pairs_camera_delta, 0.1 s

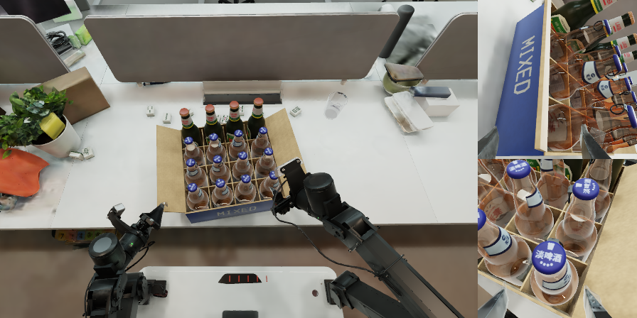R 125 76 727, -44 -25 86, 83 -48 28, 60. L -243 157 741, 35 -59 73, 56 -49 -67, 59. Camera 896, 0 -48 -87

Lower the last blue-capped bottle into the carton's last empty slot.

R: position x=+5 y=+8 z=-2 rotation rx=-1.9 ry=+1.0 rz=-0.5 grip=+1 | L: position x=+2 y=+16 z=-7 rotation rx=-2.0 ry=+1.8 rz=+2.3 grip=+1
